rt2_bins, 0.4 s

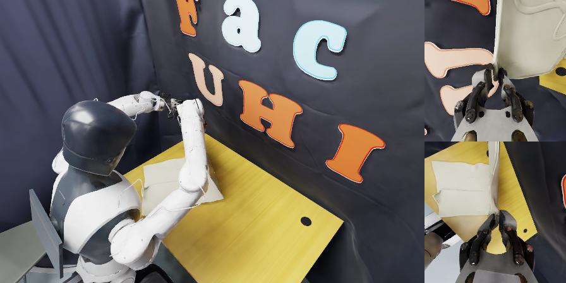R 568 74 469, 44 32 -84, 84 -48 26, 9. L 676 282 460, 79 -54 -28, -25 14 -96, 9. Camera -106 -716 1264, 53 55 -64, 72 -70 -1

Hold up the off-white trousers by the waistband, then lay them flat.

0 120 132 122 133 138 123 255 124 129 122 130 130 123 255
